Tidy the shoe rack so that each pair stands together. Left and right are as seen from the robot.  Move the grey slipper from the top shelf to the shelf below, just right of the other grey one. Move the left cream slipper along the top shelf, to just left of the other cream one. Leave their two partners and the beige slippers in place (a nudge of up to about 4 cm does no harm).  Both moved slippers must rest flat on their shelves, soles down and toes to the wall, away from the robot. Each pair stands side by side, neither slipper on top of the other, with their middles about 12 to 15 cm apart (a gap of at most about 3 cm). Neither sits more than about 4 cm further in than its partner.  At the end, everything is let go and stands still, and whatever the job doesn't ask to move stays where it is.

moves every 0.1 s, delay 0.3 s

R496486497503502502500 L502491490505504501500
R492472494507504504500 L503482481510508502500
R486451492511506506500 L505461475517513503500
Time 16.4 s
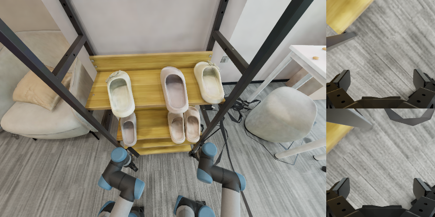C555 R566737298499600500580501439085 L447737290502600500579498438085

R483442492513507507500 L505447478519515503500
R480434494514508507500 L504434489519514503500
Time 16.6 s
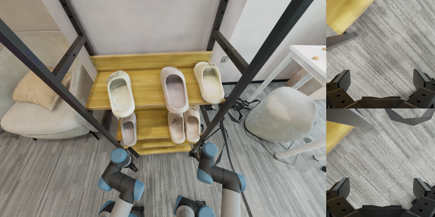C555 R565734298497600502579504438085 L447735289501600503577501436085

R479434495513508507500 L502431501516512503500
R477433498512507507500 L502429510514511502500
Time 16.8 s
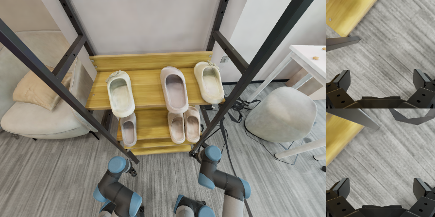C555 R563725297494599510576511436085 L448727285500599514571510430085

R476434499512507507500 L502428511514511502500
R475434501512507507500 L502428512514511502500
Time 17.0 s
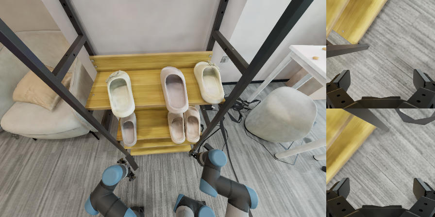C555 R559713296490598519572521434085 L449715283500597526565520426085

R475435500512507506500 L502429512514510503500
R475434500511507506500 L502430513513511503500
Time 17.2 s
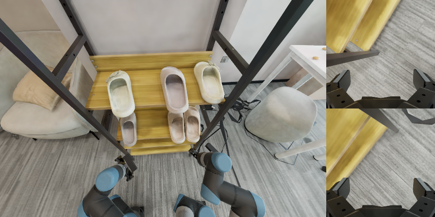C555 R556704295487596525569527433085 L449705284500595532560526425085

R475435500511507507500 L502429513513511503500
R475434501512507507500 L502429513514511503500
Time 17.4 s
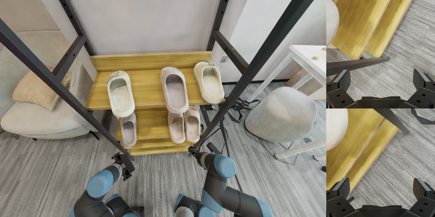C555 R551688296484592535564537432085 L450688287502590543554535423085

R475435501512506507500 L503429512515511503500
R476434502513507507500 L504429512516512503500
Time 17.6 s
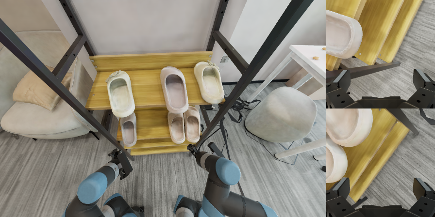C555 R546676296483589543559544432085 L450675289504586550548543423085

R476434503514508508500 L505429511517514504500
R477433504516509509500 L506429511519515504500
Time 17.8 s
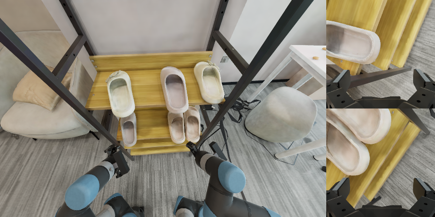C555 R542664296481584551554552434085 L450662292506581558542550425085

R478434505516509509500 L507429510521516504500
R479433505518510510500 L507430509522517504500
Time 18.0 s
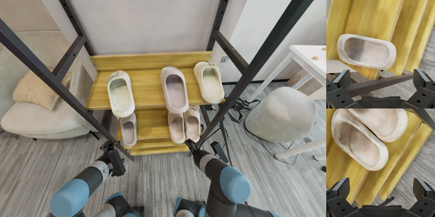C555 R538655296480580556550558435085 L451652293509577563537557426085

R480433506519511511500 L508433508523518504500
R481433507521512512500 L508439506523518505500
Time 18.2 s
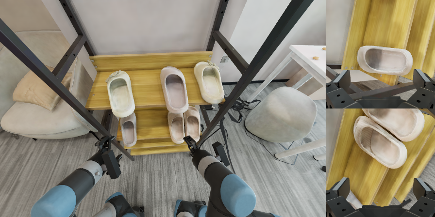C555 R533639297479571567541569440085 L452635296514567573527569432085

R482434508521512512500 L508444505523518504500
R483438508521512512500 L508448504523517504500
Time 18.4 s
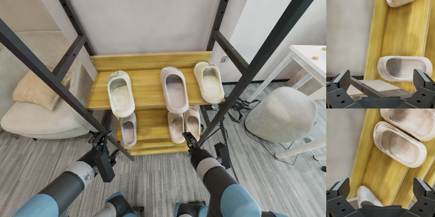C555 R530627298480561577532578446085 L453622297522556580518578440085

R485442508521512511500 L508450504522517504500
R489454506517510509500 L507460503518513504500
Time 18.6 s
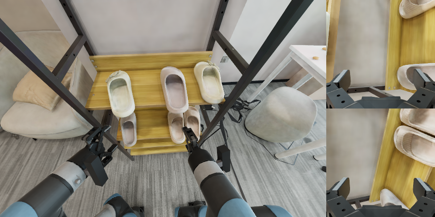C555 R526614299482548586522587456085 L455610298530544585509587451085

R491464505514507507500 L505468503514511503500
R495482503507503504500 L503485502508505502500
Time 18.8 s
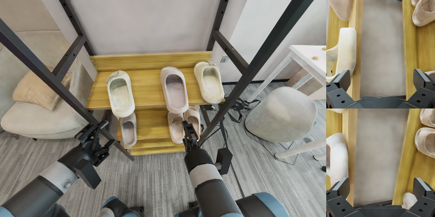C555 R524602300485535593512593467085 L456601299538532586503593464085

R497494502503501502500 L501494502503502501500
hold
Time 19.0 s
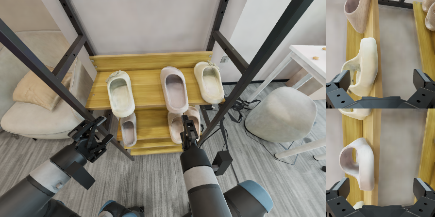C555 R522595301489525596506597475085 L457594299544525586498596473085

hold
L500502501
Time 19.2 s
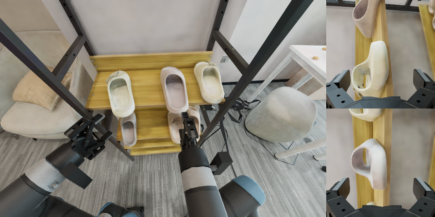C555 R521590302491519598502598481085 L458590299548520586496598480085

L500502501
hold
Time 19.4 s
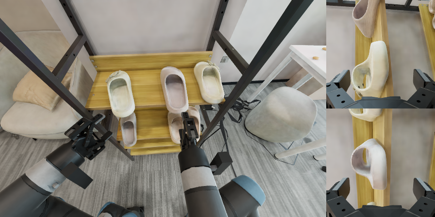C555 R521590302491519598502598481085 L458590299548520586496598480085

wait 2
R497502511500500500481 L502502507500495500484
R495504521500500500481 L504503515500490500484
R495504527500501500473 L506503521500487500474
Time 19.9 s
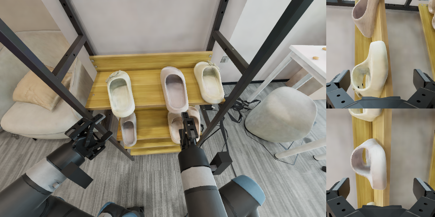C555 R521590302491519598502598481085 L458590299548520586496598480085

R497503525500501500488 L506502522500488500487
R498501522500501500490 L507502521500493500487
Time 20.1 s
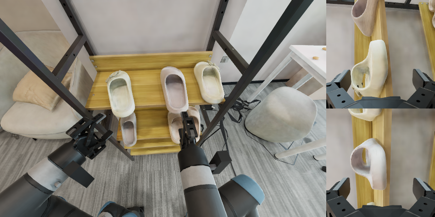C555 R520591304491519598502598481077 L458591301545520587497598479076

R499500520 L507501519500496500500
R500499513 L505501513
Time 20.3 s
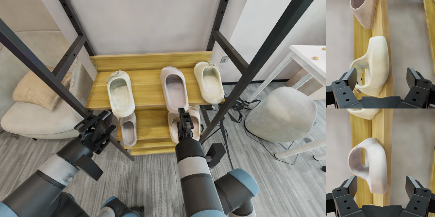C555 R519592309491519598502598481062 L459591305537520591498598479063

R501499508 L503499506
R501498503500500500460 L501499502500500499460
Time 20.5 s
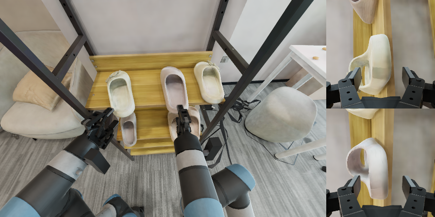C555 R519592312492519598502598481056 L460592309533520592499598479055

R501498502500500500460 L501499501500500499460
R501498501500500500460 L500499501500500500460
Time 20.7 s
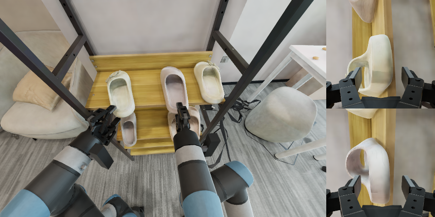C555 R518592315492519598502598481056 L461592311532520593499598479055

R501499501500500500461 L500499500500500500461
R501499501500500500475 L500500500500500500471
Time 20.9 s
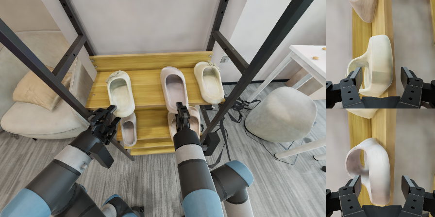C555 R518592315492520598502598481047 L461592311532520593499598479045

R500499500500500500475 L500500500500500500471
R500492496502500500475 L501492496502500500471
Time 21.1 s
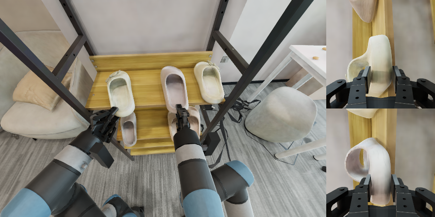C555 R518592315492520598502598480025 L461592311532520593499598479029

R501484492503500500490 L501485492503500501490
R501486493 L501486493
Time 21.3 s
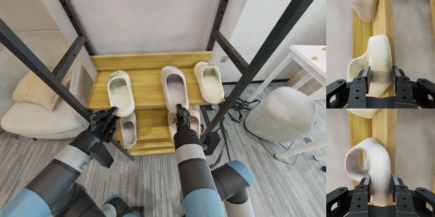C555 R519592315492520598502598480025 L461592311532520593500598479029

R500494497 L499494496
L499499499
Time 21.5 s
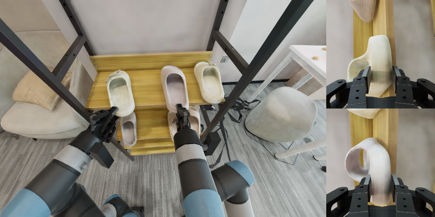C555 R519591315492519598502598481025 L461591311532520593499598479029

hold
hold
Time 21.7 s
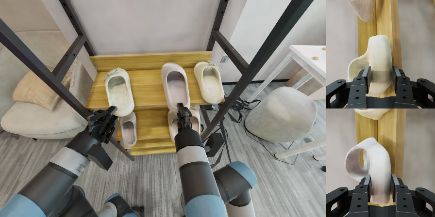C555 R519588313492517598502599483025 L462588310532518593499598481029

hold
R497504486506499500490
R495507472512499501490
R493514454520498502490
R492517446524498502490
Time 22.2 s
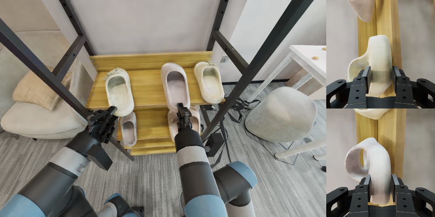C555 R519588313492516598502599484025 L462588310532518593499598481029

R491525444527498503490
R490530448527499503490
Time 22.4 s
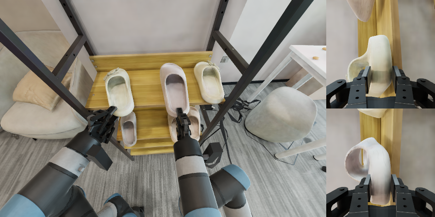C555 R518590307491507599501600493025 L462588310532518593499598481029

R489539456527499503490
R489543461526499503490
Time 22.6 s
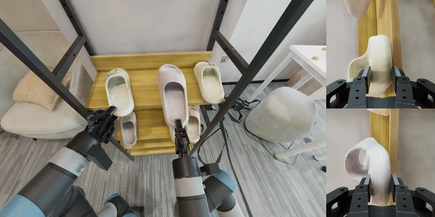C555 R516593298489491599499600509025 L462588310532518593499598481029

R487550467525498503490
R485555469524498503490
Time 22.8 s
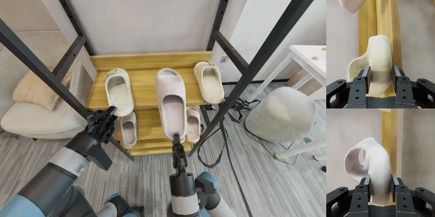C555 R514599288489474596497597526025 L462588309532518593499598481029

R482560476519498502490
R480562480515499502490
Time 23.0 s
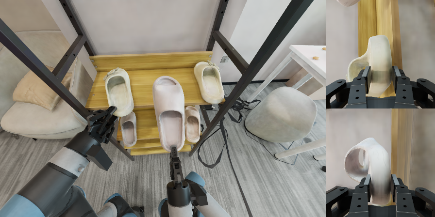C555 R513607282489458590495591542025 L461588309532518593499598481029

R477564488507499501490
R476565492
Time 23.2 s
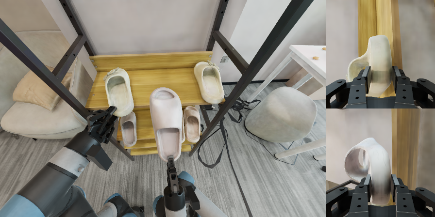C555 R510618276489445583492583555025 L461588309532518593499598481029

R475566499496499499490 L516497501500502501490
R474566502493499498490 L531495502501503502490
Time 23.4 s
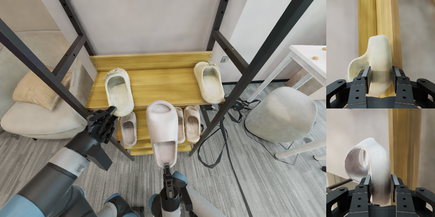C555 R506629273490438578491578561025 L461588309532518593499598481029

R474563512486499497490 L554494503501506502490
R474560520481499496490 L564496504501507501490
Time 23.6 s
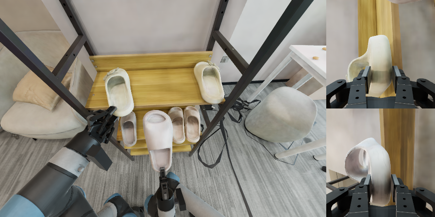C555 R502641271490437577490578562025 L462588309532518593499598482029

R479547529476499496490 L573498504500510501490
R482537533474500496490 L573501504500511501490
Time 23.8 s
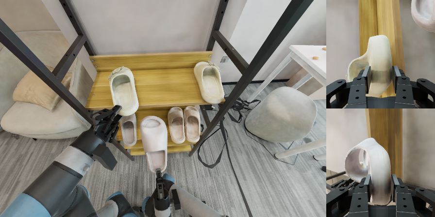C555 R497653272488442580491581558025 L468586310534518592497598482029

R486526536473500496490 L572502505499511500490
R488523536473500495490 L571502506499511500490
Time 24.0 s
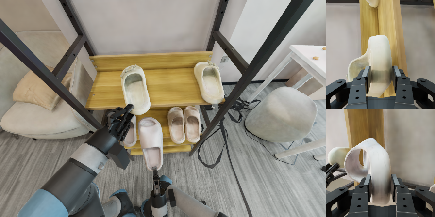C555 R493663276487453587493588547025 L480585310538517591496598483029

R490520538474500496490 L560503510499508500490
R490520540475500496490 L550506514499506500490
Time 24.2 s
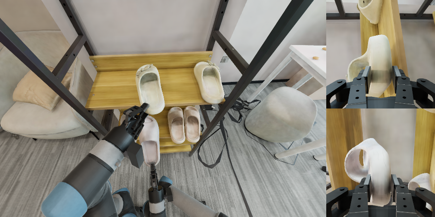C555 R489669283485469594495595531025 L493585311545517588494598484029

R491518544480500497490 L538509519
R492515546483500498490 L534510522
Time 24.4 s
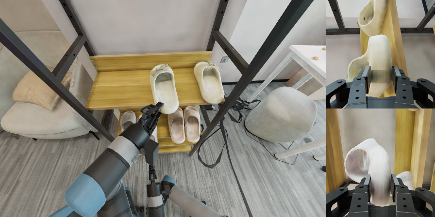C555 R487674289484486598499599514025 L505586313550518585493598483029

R494513542488501499490 L523512517498500500490
R495511536490501499490 L516514510
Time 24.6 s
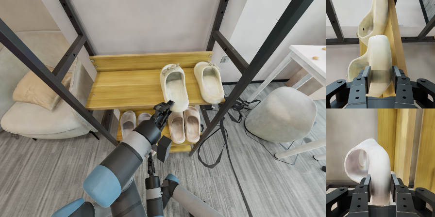C555 R485678297484502599502600499025 L513587315553518583493598483029

R496512523494500499490 L507511504
R497512514496500499490 L505508502
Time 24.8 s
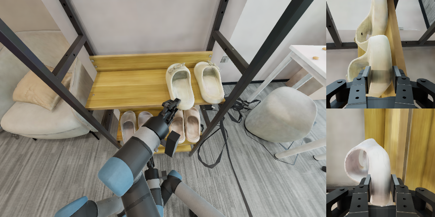C555 R483681305484512598503599489025 L519588319553518583493598483029

R498509505 L502504500
R500506503 L502503500
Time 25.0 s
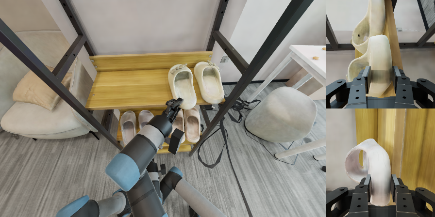C555 R482683311485517597504598483025 L521590321553519582493598482029

R501502501 L501502500
R501501501 L502502500
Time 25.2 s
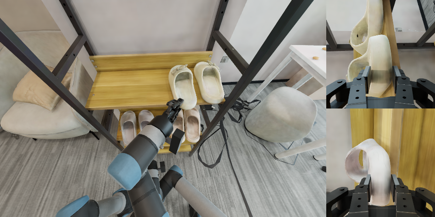C555 R482685312484519597505598481025 L521591321553519582493598482029

L502502501
L501501500
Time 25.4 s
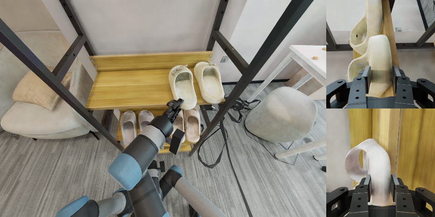C555 R481686313485520597505598481025 L521591321553519582493598482029

hold
hold
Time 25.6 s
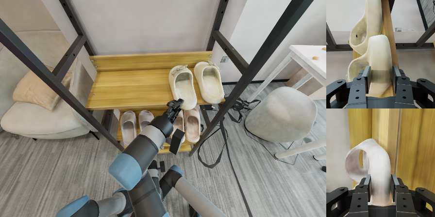C555 R481686313485520597505598481025 L521592321553519582493598482029

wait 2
R500500500500500500540 L501501500500500501540
R500500500500500500540 L500501500500500501540
R500500500500500500540 L500501500500500501540
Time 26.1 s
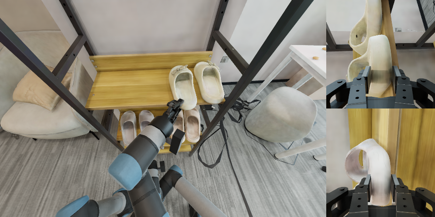C555 R481686313485520597505598481025 L521592321553519582493598482029

R500500499500500500540 L500500500500500500540
R502500484500500500538 L491500487500500500536
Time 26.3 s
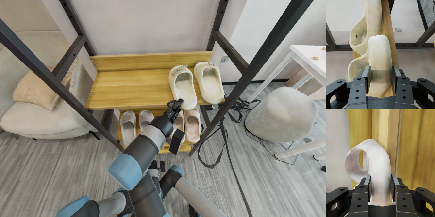C555 R481686313485520597505598481029 L521592321553520582493598481033

R505500468500500500525 L483500474500500500525
R506500458500500500512 L477500465500500500513
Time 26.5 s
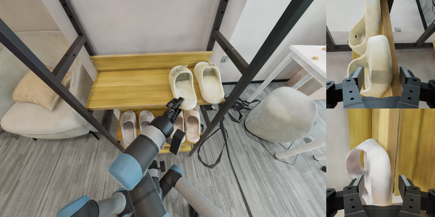C555 R481686313485520597505598481054 L521592321553520582492598481055

R506500460 L478499466
R503501475 L486499479
